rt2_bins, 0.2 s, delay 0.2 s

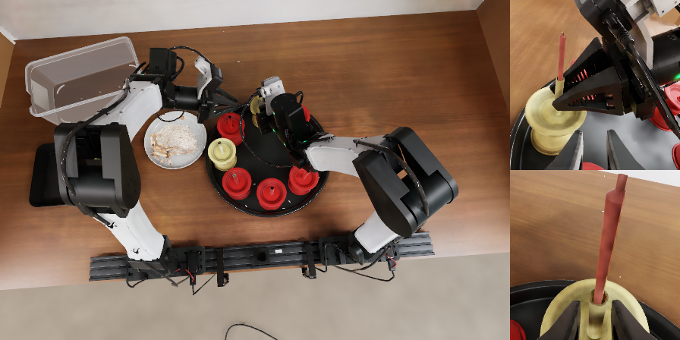R 400 -36 107, 82 32 -48, 36 -93 0, 22. L 372 47 163, 1 -94 -34, -96 -11 26, 14. Camera -8 11 812, 29 -1 -96, -7 -100 -1

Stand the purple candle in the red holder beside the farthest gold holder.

0 120 124 132 127 130 131 171 122 150 125 144 130 129 188
